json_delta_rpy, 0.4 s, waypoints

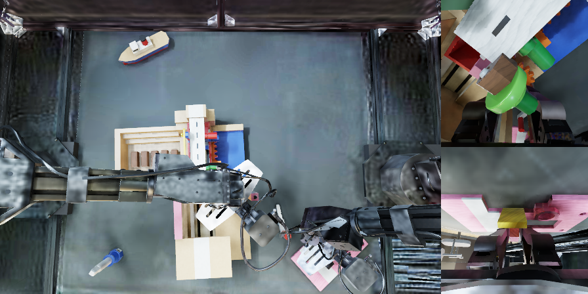R -192 -282 23, -53 -47 -71, 67 -74 -1, 12. L -38 -28 88, -13 -15 -98, 74 -68 0, 26. Camera 0 1 699, 12 0 -99, 1 -100 0

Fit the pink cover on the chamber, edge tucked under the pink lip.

{"right": {"position": {"x": 0.0, "y": 0.1, "z": 0.0}, "grip": 0.00}, "left": {"position": {"x": -9.7, "y": 1.4, "z": 85.4}, "rotation": {"roll": 0.1, "pitch": 0.0, "yaw": -0.4}, "grip": 0.41}}
